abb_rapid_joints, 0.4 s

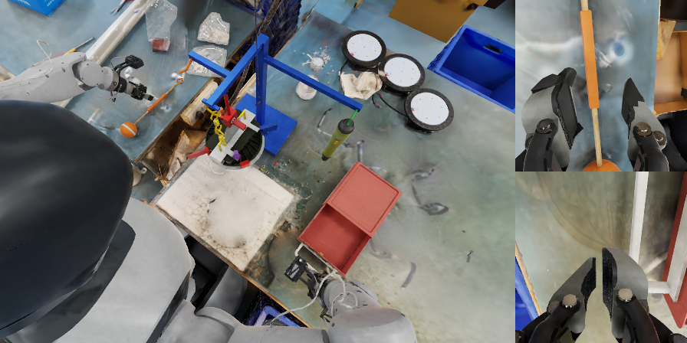R joints 57 -57 -122 -116 -40 -11 -21, 226 -406 86, -1 25 -97, 100 -8 -3, 5. L joints -140 11 158 -75 -11 -13 -40, 431 512 86, 42 -23 -88, 1 -97 26, 35. Camera 190 -218 992, 25 18 -95, 58 -81 0
T_ROB_R: MoveAbsJ [57.3,-57.2,-121.9,-115.6,-39.6,-11.5,-21.3], vmax, fine, tool0;
T_ROB_R: g_MoveTo 4.7;
T_ROB_L: MoveAbsJ [-140.3,11.5,157.5,-74.7,-10.9,-12.7,-39.9], vmax, fine, tool0;
T_ROB_L: g_MoveTo 34.7;

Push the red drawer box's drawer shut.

T_ROB_R: MoveAbsJ [45.8,-52.8,-113.6,-109.7,-37.9,-9.3,-17.9], vmax, fine, tool0;
T_ROB_R: g_MoveTo 4.4;
T_ROB_L: g_MoveTo 34.8;
